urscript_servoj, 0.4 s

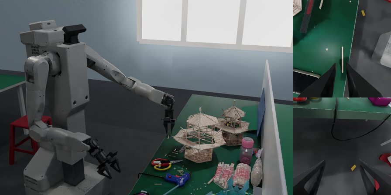R joints 5 -7 1 97 -1 -41 0, 604 -267 -41, 78 -5 -62, 3 -99 11, 89. L joints 41 36 -43 -70 -12 32 68, 705 230 32, 18 -34 -92, -94 -32 -6, 26. Torso joints -380. Base. Camera 1470 -1400 941, -47 81 -34, 87 50 0
servoj([0.0810, -0.1307, 0.0158, 1.6889, -0.0089, -0.7120, 0.0058]) # right
rq_move(2) # right
servoj([0.7087, 0.6274, -0.7493, -1.2272, -0.2064, 0.5575, 1.1845]) # left
rq_move(181) # left
set_torso([-0.380])
set_base([0.000, 0.000, 0.0000])

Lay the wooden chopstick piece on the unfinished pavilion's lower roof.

servoj([0.6903, 0.6206, -0.7493, -1.2219, -0.2064, 0.5525, 1.1554]) # left
rq_move(182) # left
